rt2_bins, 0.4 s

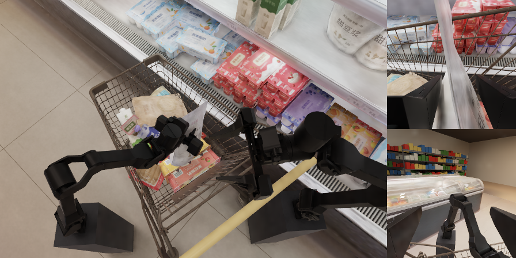R 43 -60 670, -7 100 2, 100 7 5, 85. L 308 -8 282, 70 -54 -47, -63 -78 -5, 38. Camera -151 3 1206, 44 -3 -90, -6 -100 0

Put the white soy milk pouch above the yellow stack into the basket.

0 128 128 128 128 128 128 1 128 128 123 128 128 128 255
